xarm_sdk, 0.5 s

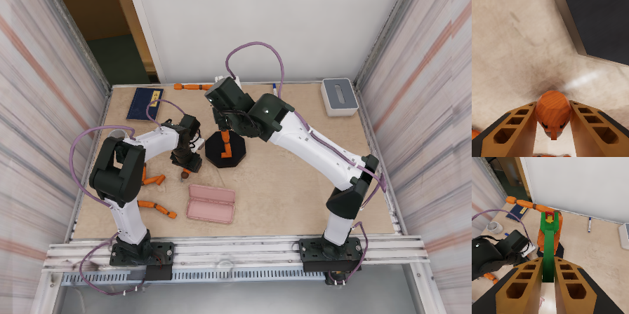R 320 16 344, 73 21 -65, 27 -96 0, 14. L 313 170 28, 8 -4 -100, -43 -90 0, 40. Camera -171 4 939, 50 -1 -87, -2 -100 0
right.set_servo_cartesian([319.6, 16.3, 343.7, 179.9, -49.8, 16.0])
right.set_gripper_position(124)
left.set_servo_cartesian([313.3, 170.3, 27.9, 179.9, -5.0, -25.7])
left.set_gripper_position(361)

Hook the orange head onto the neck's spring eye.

right.set_servo_cartesian([319.6, 16.3, 343.8, 180.0, -49.9, 16.0])
right.set_gripper_position(0)
left.set_servo_cartesian([297.1, 164.1, 137.4, 177.3, -10.3, -31.3])
left.set_gripper_position(0)
